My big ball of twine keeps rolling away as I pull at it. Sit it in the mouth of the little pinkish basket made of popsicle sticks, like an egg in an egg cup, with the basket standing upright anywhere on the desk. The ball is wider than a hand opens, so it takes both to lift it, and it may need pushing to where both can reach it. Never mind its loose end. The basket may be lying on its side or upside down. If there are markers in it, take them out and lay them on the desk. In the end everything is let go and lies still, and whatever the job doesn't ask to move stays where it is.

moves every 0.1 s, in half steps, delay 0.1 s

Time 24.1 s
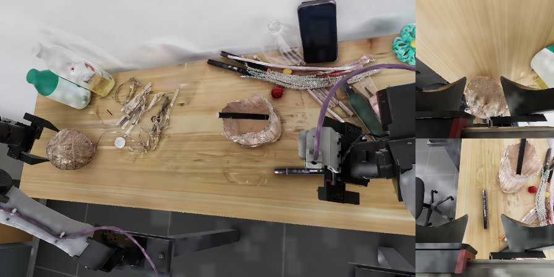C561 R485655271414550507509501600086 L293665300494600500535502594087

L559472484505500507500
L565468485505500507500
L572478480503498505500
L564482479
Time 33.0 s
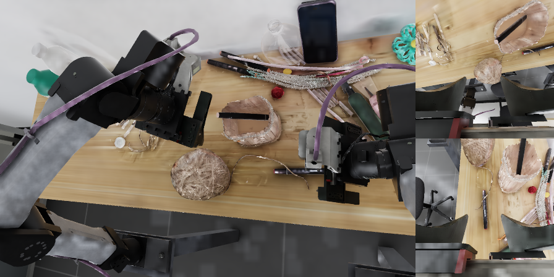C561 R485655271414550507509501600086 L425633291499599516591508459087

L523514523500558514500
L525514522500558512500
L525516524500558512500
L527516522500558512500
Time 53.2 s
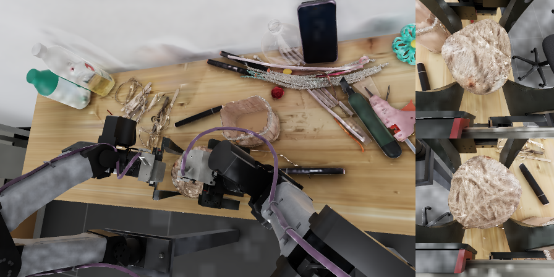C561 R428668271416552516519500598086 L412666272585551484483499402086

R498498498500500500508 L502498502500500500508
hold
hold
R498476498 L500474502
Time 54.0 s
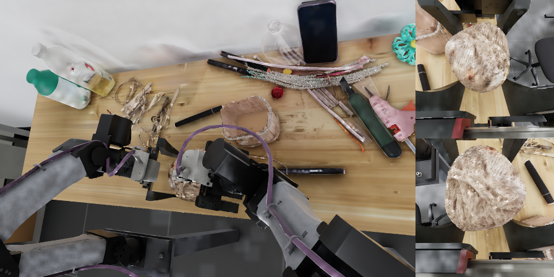C561 R429664268418557512518505598085 L412658270584551482483493402085

R508340531512504512500 L520370533512500498500
R531360551512502512500 L541390552510500497500
R549380565512498512500 L559410567506498499500
R557416569510496512500 L567446570
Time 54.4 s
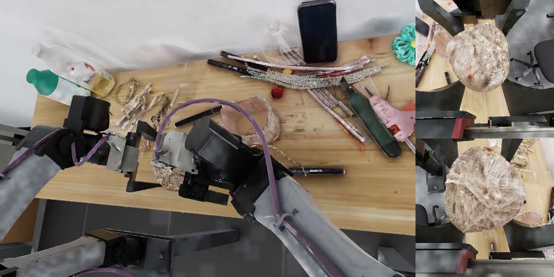C561 R432644274419556515521504598085 L416638276585551484481500402085

R558444565511494510500 L568476564494496501500
R553460554509492507500 L561496553488496502500
R551466554509490507500 L561502553487496504500
R551468558511490508500 L560504559489494507500
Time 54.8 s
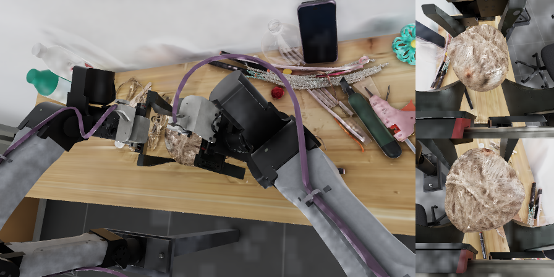C561 R444638285418555517523505597085 L427632287586549485481504402085

R551478558509490507500 L558510559491494507500
R545498551509490505500 L553528554491494509500
R538512546509490505500 L548542547492494511500
R533520537507490505500 L541550540492494511500
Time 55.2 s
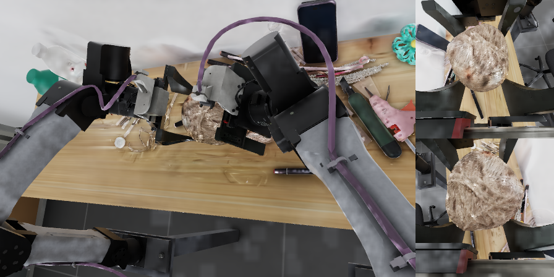C561 R453638295417554518524504597085 L437633297587547485481503402085

R521514523508490503500 L528544528492494511500
R508512513510490503500 L516542518492496511500
R501514506510490503500 L507542511495496509500
R498518502508492503500 L505546509497496510500
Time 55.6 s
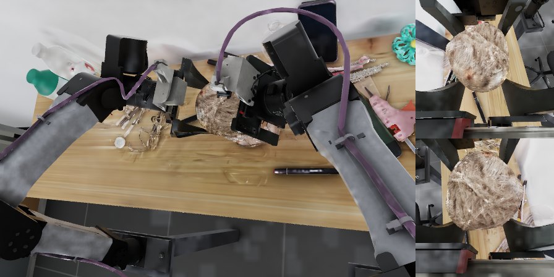C561 R457642299417553517522504597085 L441638301586548484481501402085

R497516495506492503500 L504540503497496510500
R496522485500492502500 L501544494492496511500
R497528481498492502500 L499550490490498511500
R495534479498492502500 L499554490488498510500
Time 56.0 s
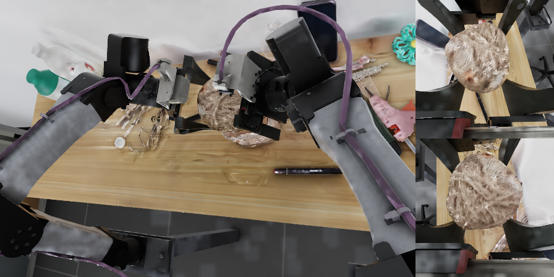C561 R457643301417552519522500598085 L442639303587548486482504402085

R497536477496492501500 L500556488489498509500
R497534477496494501500 L500554488491498509500
R497530477496494501500 L500548488491498509500
R497524477496494501500 L500542488491498509500
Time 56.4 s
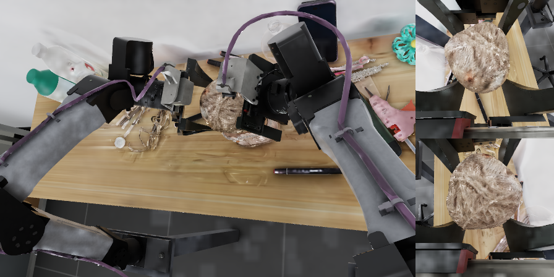C561 R457646302417552519522499598085 L442642303587548486482504402085

R497520477494494501500 L500538488491498509500
R497518477494494501500 L500536488491498509500
R497518477494494501500 L500536488491498509500
R497518477494494501500 L500536488491498509500
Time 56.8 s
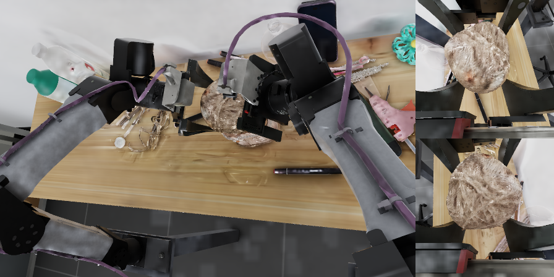C561 R457646302416552519522499598085 L442643303587548487482504402085

R497516477496494501500 L500534488491498509500
R497516477496494501500 L500534488491498509500
R497516477496494501500 L500534488491498509500
R497516477496494501500 L500534488491498509500
R497516477496494501500 L500534488491498509500
R497516477496494501500 L500534488491498509500
R497516477494494501500 L500532488491498509500
R497516477494494501500 L500532488491498509500
R497516477496494501500 L500532488491498509500
R497516477496494501500 L500532488491498509500
R500512488496494501514 L499524496491498509514
R502506498496494501500 L497516504491498509500
R521502497 L479510509493496509500
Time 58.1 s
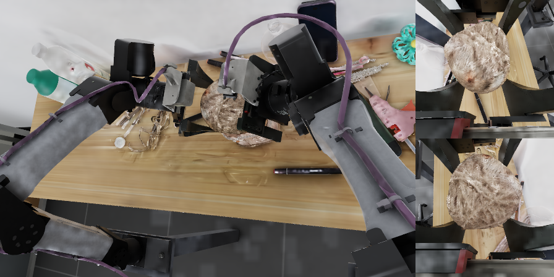C561 R457647301416551518521500598086 L441643303586548486482502402086

R542494500500500500500 L463500519497496506500
R566470501506502499500 L441478530503496505500
R590452507510506497500 L422462540507496505500
R596416509515506496500 L419438533507496505500
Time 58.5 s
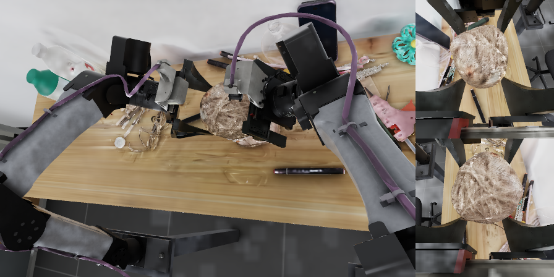C561 R459646297414549509515508598087 L437640302586548482482497402087

R595394511517508492500 L425426520507500507500
R572426516518508490500 L447454515509500507500
R554468522518510488500 L467486518513500508500
R544506520512512486500 L475516509505498511500
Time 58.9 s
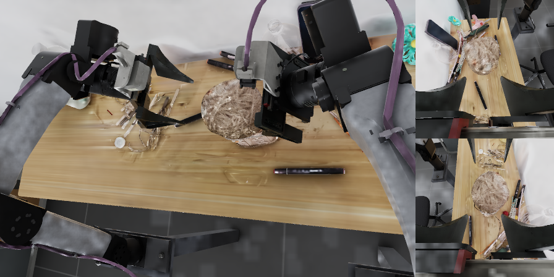C561 R467630295411545508512506599087 L429627305587546483481499402087

R546522519504514484500 L475518505500496514500
R546522519504516484500 L475518505498496514500
R546522519504516484500 L475518505498496514500
R538520515502514484500 L477518509500496514500
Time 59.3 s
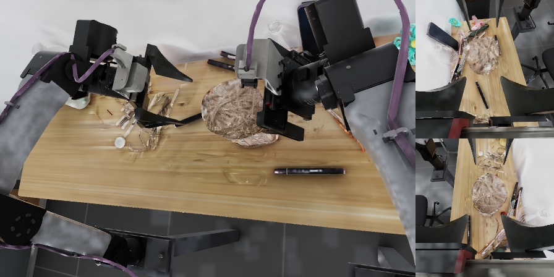C561 R468629296411545509512504599087 L429627305587546483480501402087

R529520508502512486500 L483520508500496512500
R520516505502508488500 L489516505499498508500
R514514502501506492500 L494512501497498506500
R508512501499504494500 L496510499
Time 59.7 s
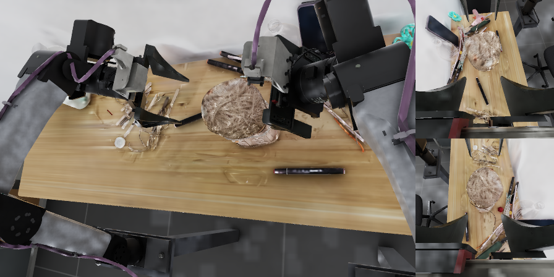C561 R471630298414549514517501599087 L427628306585550485482501402087

R504510499 L498508500
R500504498 L500506498
L500504498
L500504498
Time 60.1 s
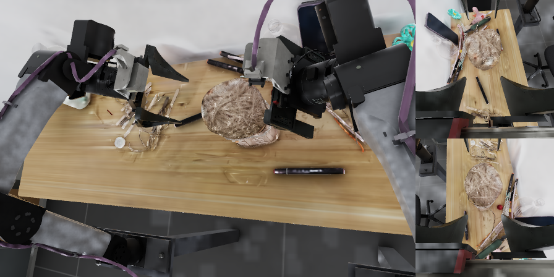C561 R472632298416551515518501598087 L426629306585551485482501402087

hold
hold
hold
hold
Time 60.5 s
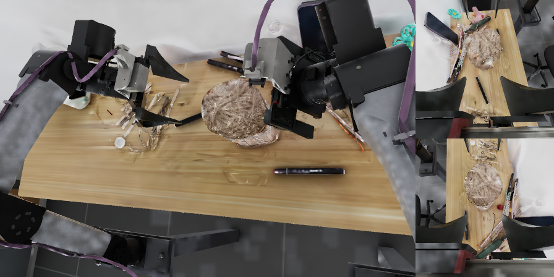C561 R472632298416551515518501598087 L426629306585551485482501402087

hold
hold
hold
hold
